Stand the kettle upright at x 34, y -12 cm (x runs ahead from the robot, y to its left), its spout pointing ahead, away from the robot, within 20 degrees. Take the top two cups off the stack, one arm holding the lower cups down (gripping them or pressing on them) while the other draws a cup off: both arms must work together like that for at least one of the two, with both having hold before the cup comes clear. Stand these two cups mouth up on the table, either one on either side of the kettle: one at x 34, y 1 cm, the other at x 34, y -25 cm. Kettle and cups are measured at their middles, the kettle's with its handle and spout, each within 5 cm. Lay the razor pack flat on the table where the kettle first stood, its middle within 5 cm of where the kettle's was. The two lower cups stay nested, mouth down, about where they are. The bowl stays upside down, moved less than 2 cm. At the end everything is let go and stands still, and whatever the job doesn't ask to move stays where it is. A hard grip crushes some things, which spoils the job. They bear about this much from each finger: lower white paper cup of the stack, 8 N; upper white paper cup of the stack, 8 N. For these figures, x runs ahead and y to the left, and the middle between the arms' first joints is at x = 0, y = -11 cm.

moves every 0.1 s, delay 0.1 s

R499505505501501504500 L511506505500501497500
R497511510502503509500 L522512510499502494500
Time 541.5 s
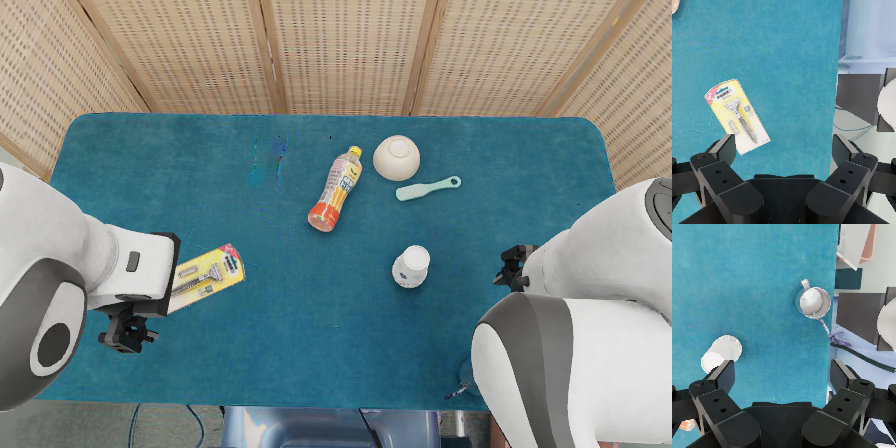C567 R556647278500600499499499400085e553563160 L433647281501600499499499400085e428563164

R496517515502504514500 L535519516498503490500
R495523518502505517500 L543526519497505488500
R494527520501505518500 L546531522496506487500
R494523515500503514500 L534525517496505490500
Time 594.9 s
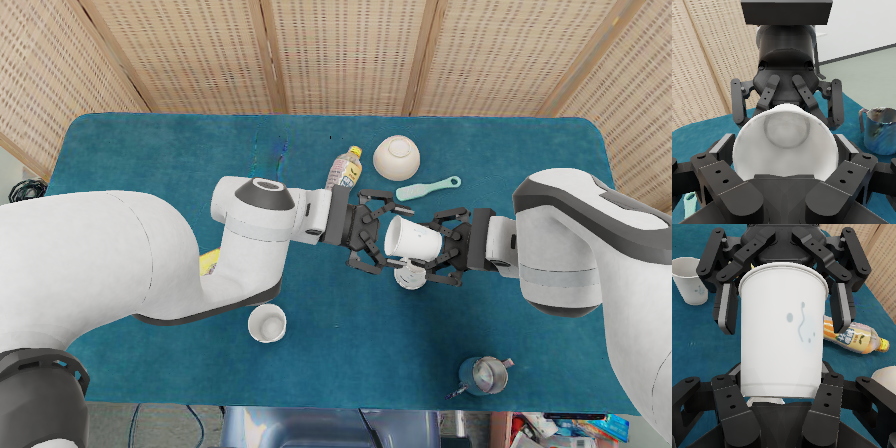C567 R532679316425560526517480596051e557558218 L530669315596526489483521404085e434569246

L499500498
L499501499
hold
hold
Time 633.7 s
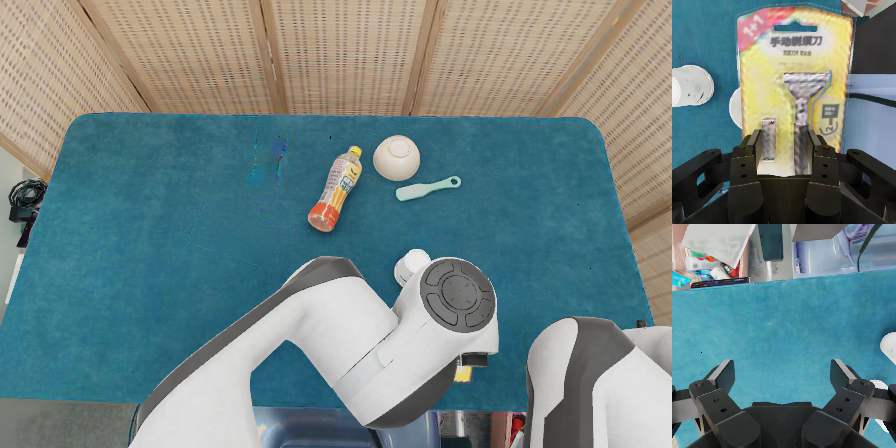C567 R589671262500600507401499512085e515569173 L528675272501600500494500400038e444556207

R531492502499504502500 L539505493
R534492503499504501500 L541505492
R537492503499504501500 L542505491
R542492503499505500500 L547505490
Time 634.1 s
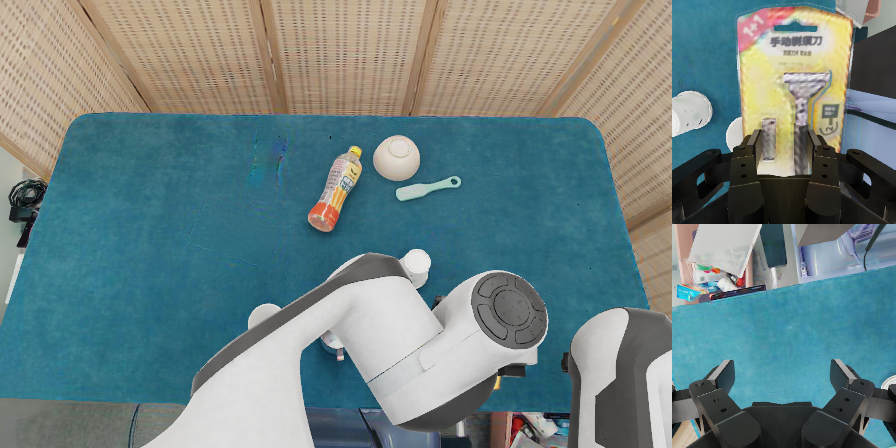C567 R600670260500600504402499520085e518565181 L539675269501600501494501400038e448558214

R534492504499504501500 L539504491
R537492504499505501500 L539507491
R539492504499506501500 L537510493
R545491503499507500500 L539512493
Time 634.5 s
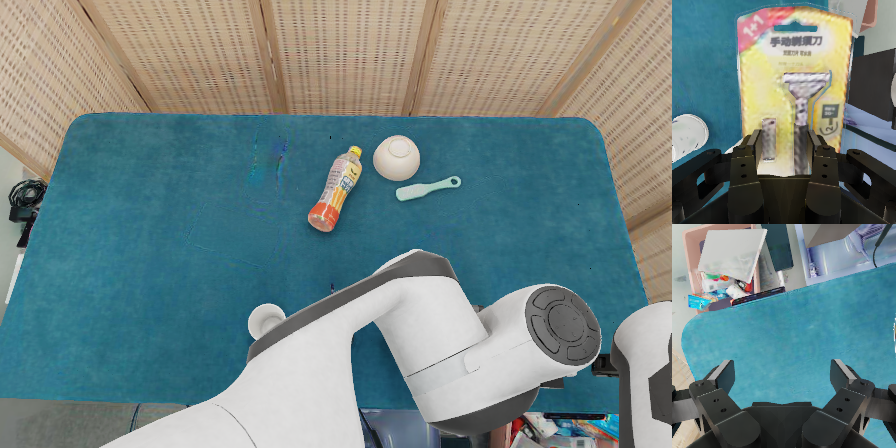C567 R611669258500600502404499527085e523561188 L550676266501600500494500400038e452561222

R535492505499506500500 L530510495
R536492505499506500500 L525517496
R538492505499507500500 L519524499
R544491504499509500500 L517530500
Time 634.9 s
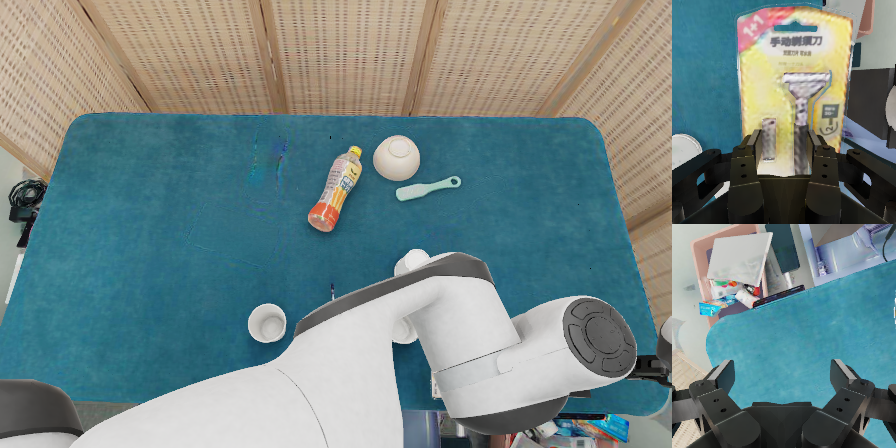C567 R622669256500600500406500534085e531558195 L558680263501600499494499400038e456564228

R535492505499507500500 L514524501
R523493508500504500500 L513531501
R510494510 L510537502
R503493510 L508539503
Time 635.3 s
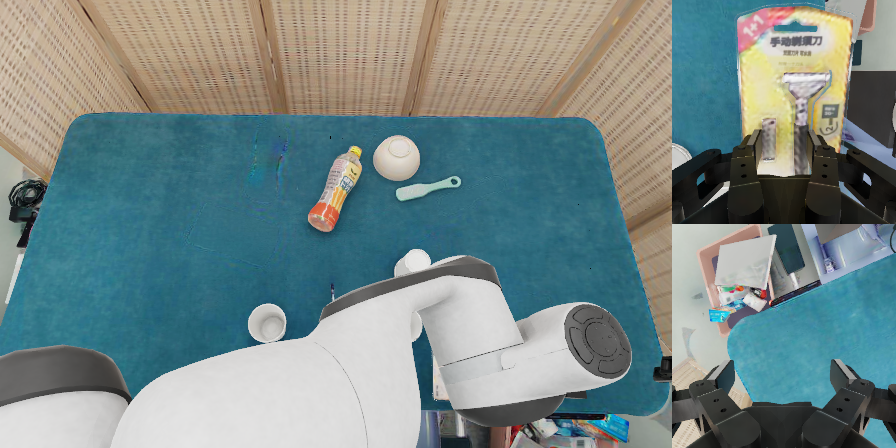C567 R630669255499600499409499541085e537556198 L559688263499600499494499400038e460568233

R500491509 L507545502
R500491509 L507547501
R500491508 L506544500
R498494506 L506540499
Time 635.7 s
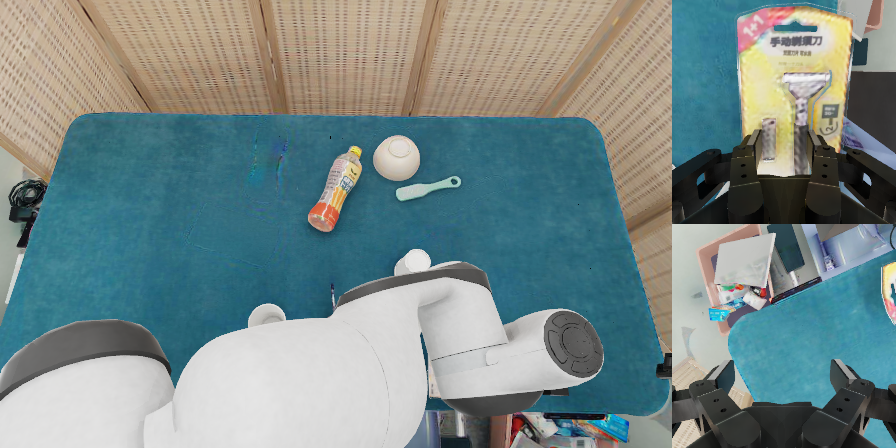C567 R631668256500600500409500541085e539556199 L560701263499600499494498400038e464573238

R497496503 L507533499
R496498500 L507526500
R497499498 L508521501
R497499497 L508512502
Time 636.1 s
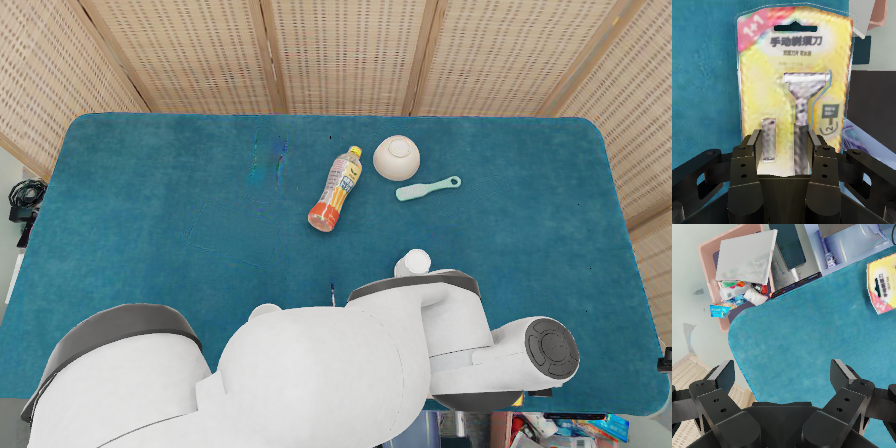C567 R631667258501600500408500540085e538556199 L559710263499600498494498400038e468577241

R497499497 L509510502
R498499497 L509509502
R498499498 L508510502
R499499498 L508511502
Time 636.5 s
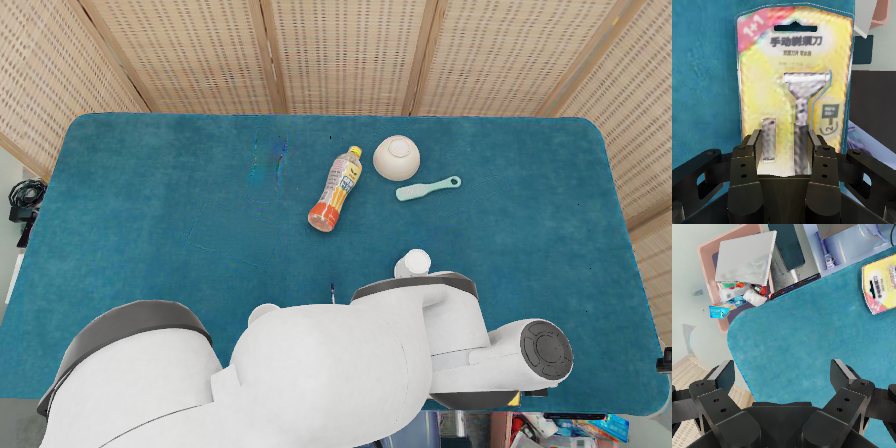C567 R631667258500600500408500540085e538556199 L559713263498600498494498400038e469579242

R499499498 L508510501
L508510501
L508509501
L508507502
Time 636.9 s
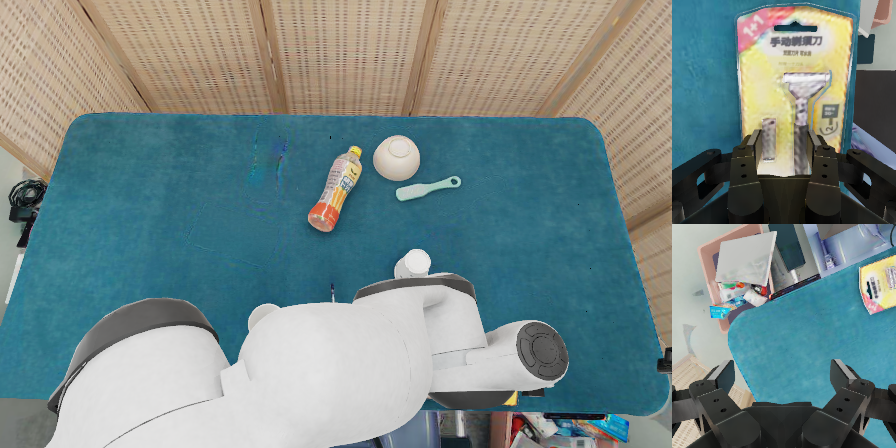C567 R631666257500600500408500540085e538556198 L559716263498600498494498400038e470580243

L508505502
L509503502
L509502501
L509501501
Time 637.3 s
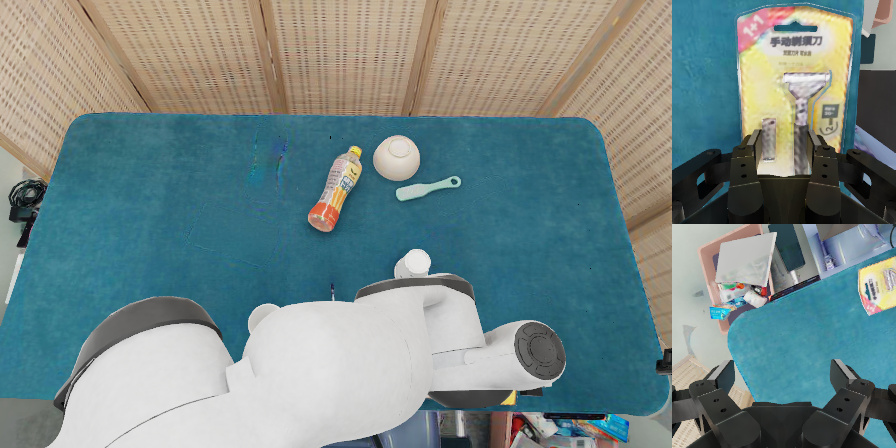C567 R630667257500600499408500540085e537556198 L559716263499600499494499400038e471581243

L507501500
L504501500
L502501501
hold
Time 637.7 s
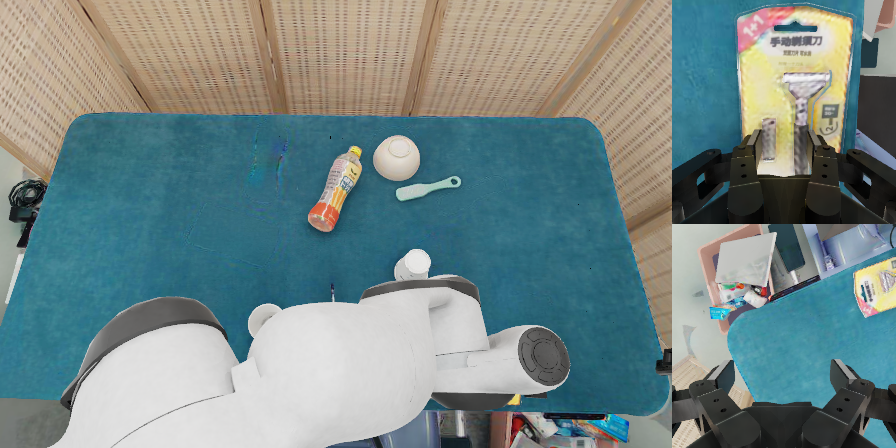C567 R630667257500600499408500540085e537556198 L561717263500600500495500400038e471581244

hold
hold
hold
hold
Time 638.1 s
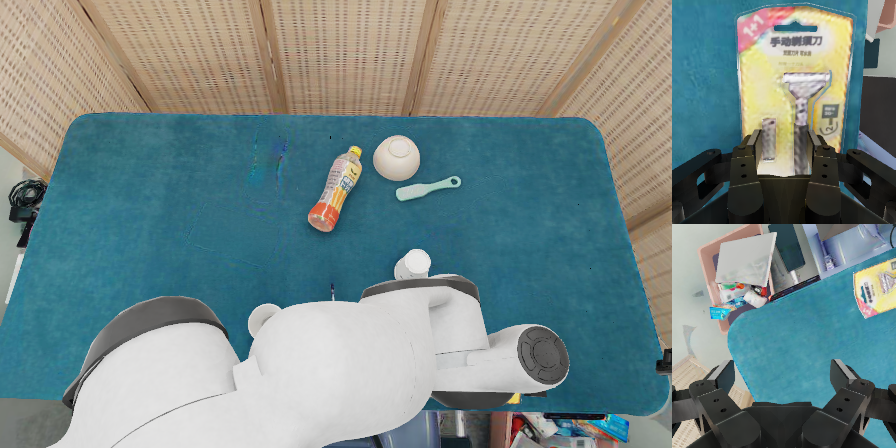C567 R630667257500600500408500540085e537556198 L561717263500600500495500400038e471582244

hold
L499499499500500500524
L499499499500500500524
L499499499500500500524
L499499499500500501516
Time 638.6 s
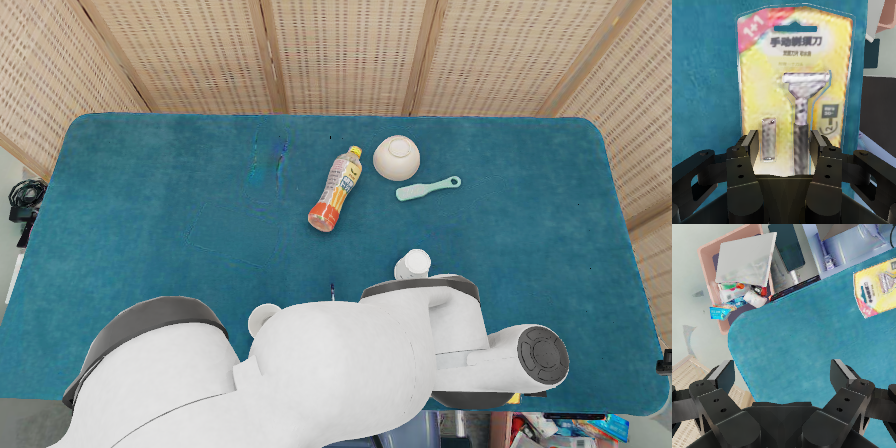C567 R630667257500600500408500540085e537556198 L561717263500600500495500400058e471582244

hold
hold
hold
hold
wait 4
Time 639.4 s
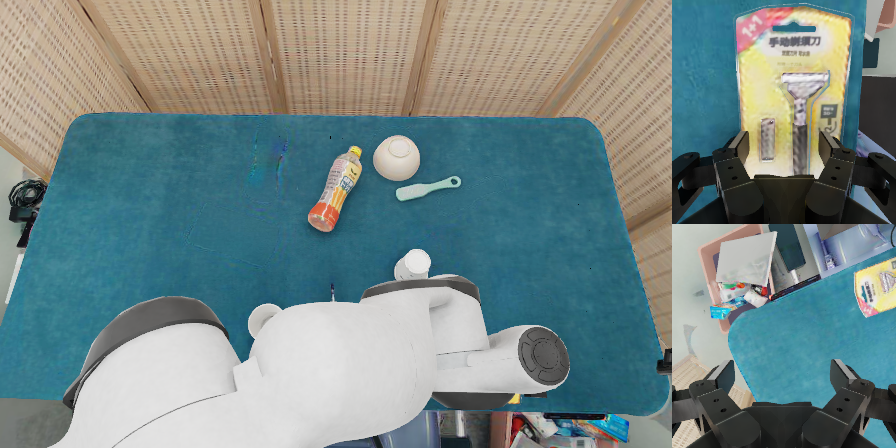C567 R630667257500600500408501540085e537556198 L561717263500600500495500400062e471582244

L500494500
L500489500
L500478500
L499469500
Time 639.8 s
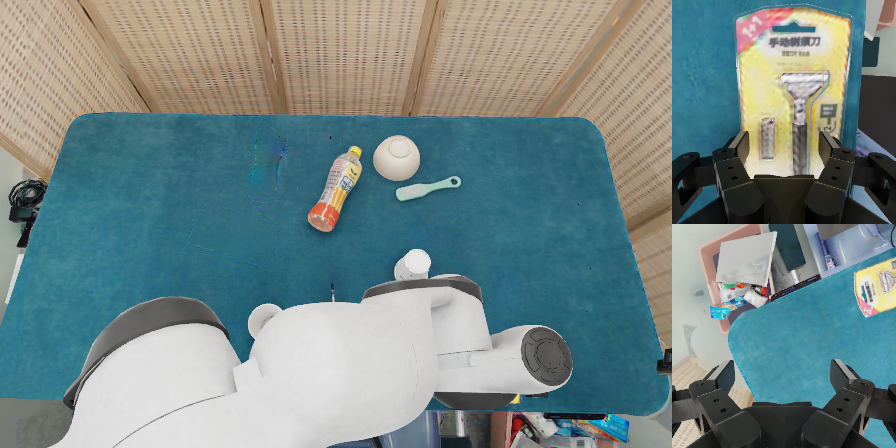C567 R630667257500600500408501540085e537556198 L562716263499600501494500400062e471581243

L498451500
L496437500
L494427501
L492423501
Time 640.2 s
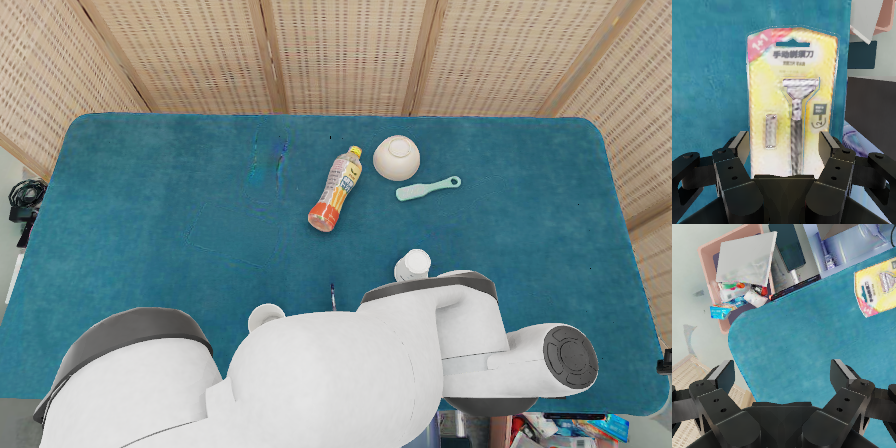C567 R630667257500600500408501540085e537556198 L563702263499600501496501400062e467575238

L491423501
L492426500
L492428499498502499500
L493430499497502499500
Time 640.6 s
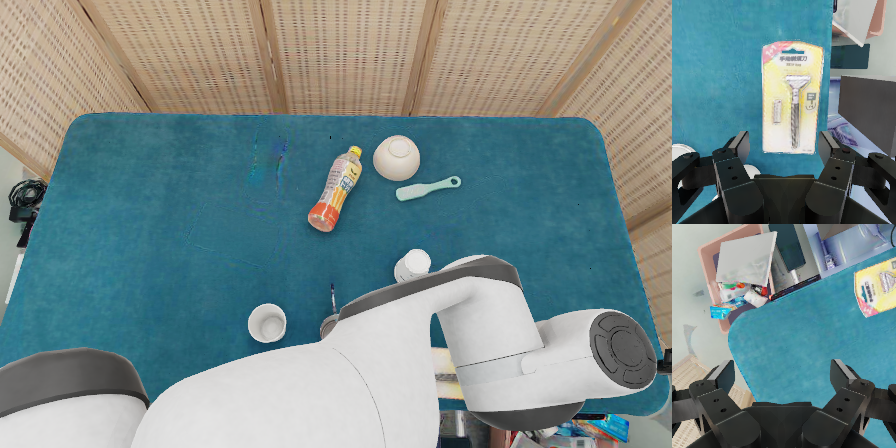C567 R630667257500600500408501540085e537556198 L563679263498600502497502400062e460567230

L494452499497502499500
L495473500497502499500
L495492499497502499500
L496503498496502499500
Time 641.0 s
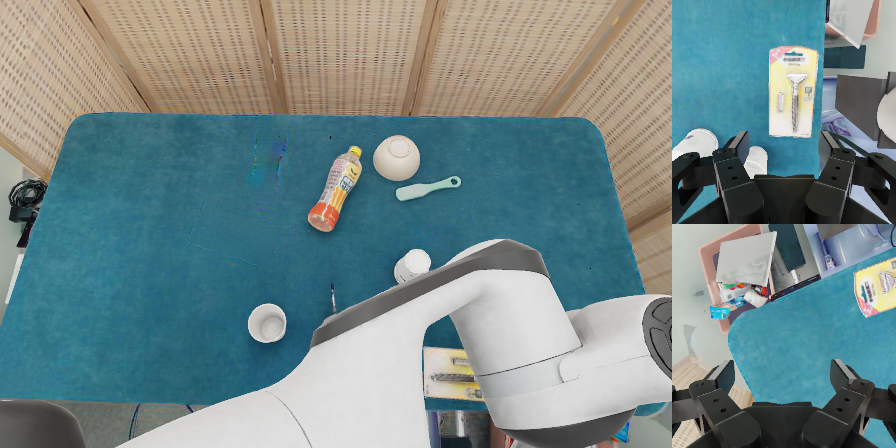C567 R630667257500600500408500540085e537556198 L562665264499600503497503400062e456563224

L496506498496502499500
L497505498496502499500
L497505499497502499500
L498504499
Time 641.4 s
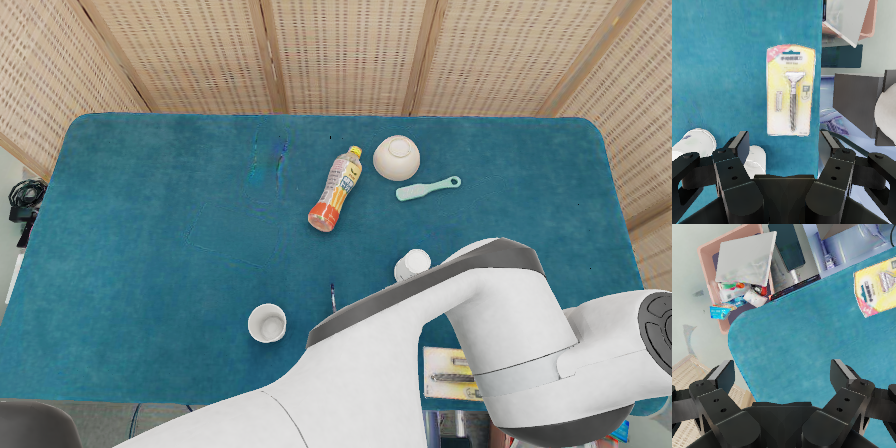C567 R630667257500600500408500540085e537556198 L561666264499600501496501400062e456563224

L500502499
L502501499
L503500499
L503500500
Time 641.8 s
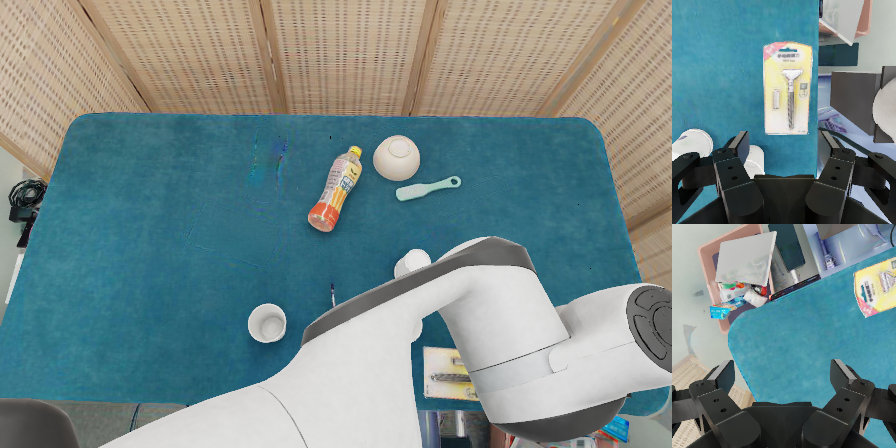C567 R630667257500600500408500540085e537556198 L561667263499600500495500400062e456563224

hold
hold
hold
hold
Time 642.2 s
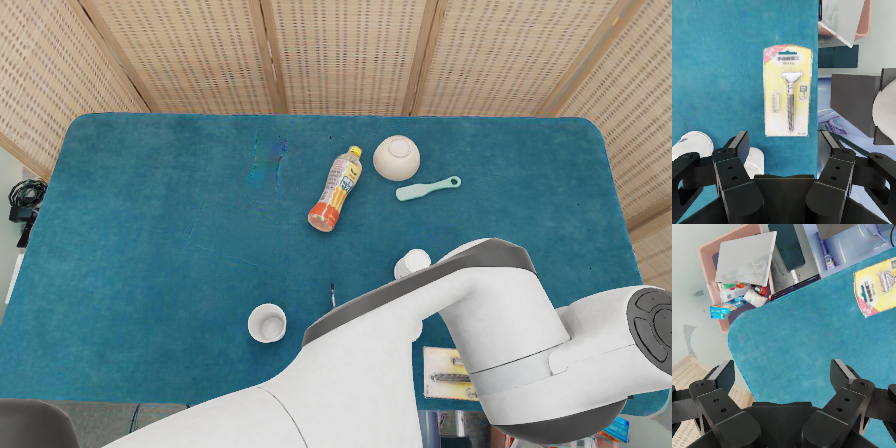C567 R630667257500600500408500540085e537556198 L561667263500600500494500400062e456563224

hold
hold
hold
hold
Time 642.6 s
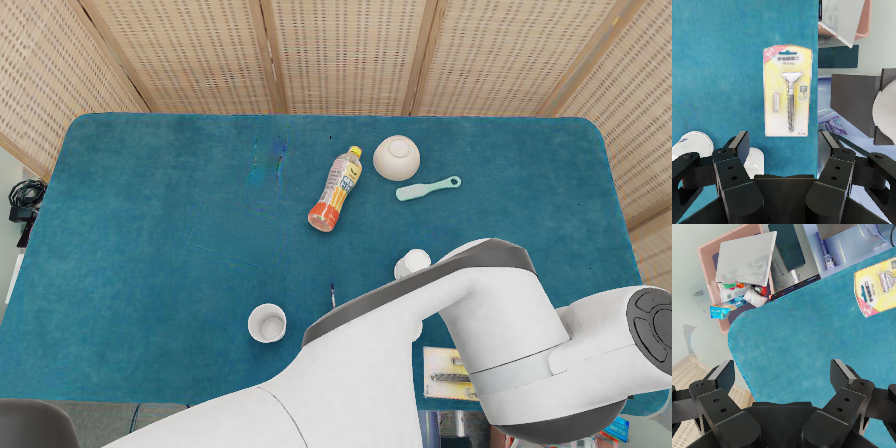C567 R630667257500600500408500540085e537556198 L561667263500600500494500400062e456563224

hold
hold
hold
hold
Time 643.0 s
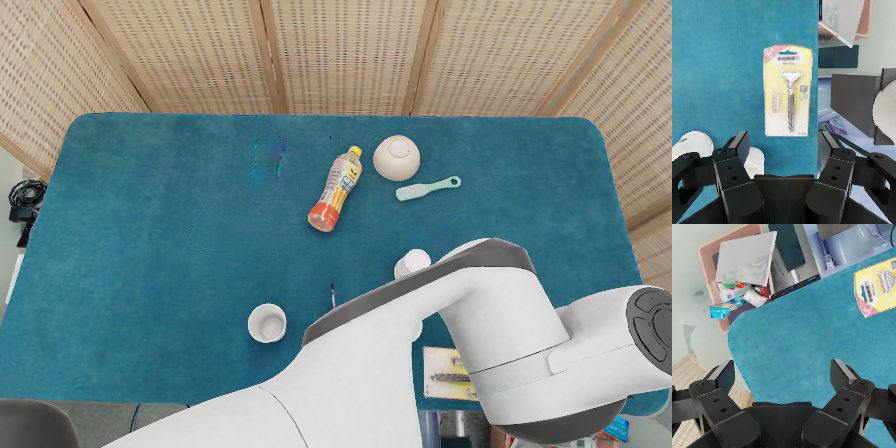C567 R630667257500600500408500540085e537556198 L561667263499600500495500400062e456563224

hold
hold
hold
hold
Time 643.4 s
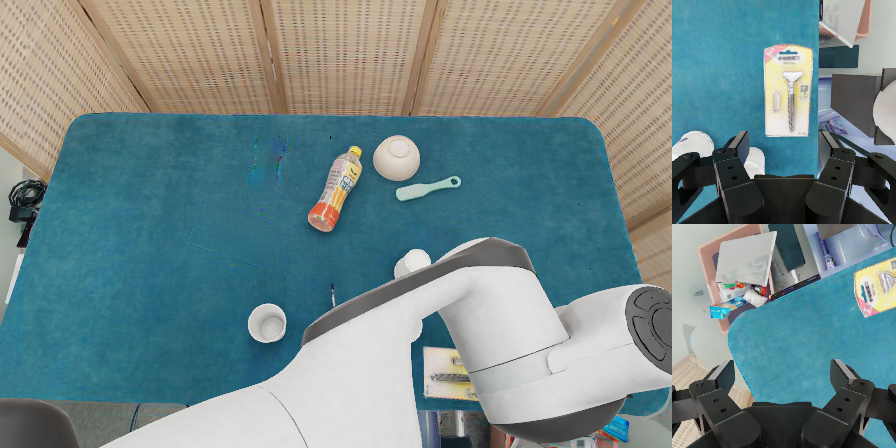C567 R630667257500600500408500540085e537556198 L561667263499600500495500400062e456563224

done
